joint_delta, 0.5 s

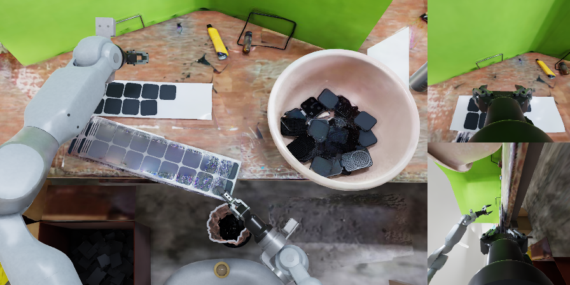R joints -83 69 10 99 93 -16 -24, 382 -5 10, 75 66 0, 0 0 -100, 18. L joints -41 -64 98 -51 -133 36 -16, 785 248 106, 52 -5 -85, -8 -100 1, 101. Camera 186 21 1054, 31 -2 -95, -6 -100 0

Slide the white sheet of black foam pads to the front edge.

R476494501524497507501482 L499500500500500499500501
